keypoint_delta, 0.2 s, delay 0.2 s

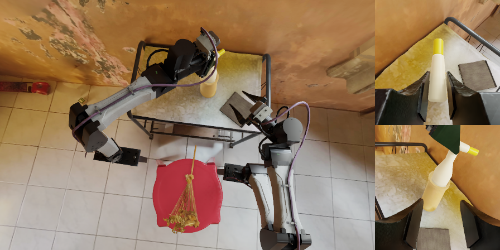R 199 640 241, -69 1 72, 67 -37 65, 60. L 102 621 389, 76 30 58, 62 -3 -78, 25. Camera 1574, 2 97 22, 100 -2 0

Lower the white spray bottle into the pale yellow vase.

R500500500497502497503499503 L502510501486498520517496480
